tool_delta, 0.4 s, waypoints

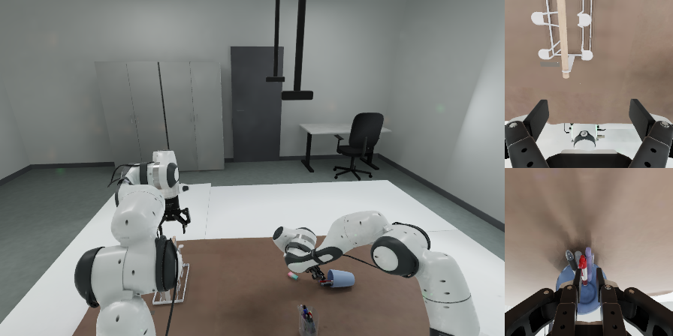R 332 932 983, 65 76 6, -2 -7 100, 21. L -324 639 903, 5 99 -15, 99 -3 13, 88. Camera 976, 0 36 93, 100 0 0

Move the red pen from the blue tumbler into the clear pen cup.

R506493518501500499499 L500500500500500500501
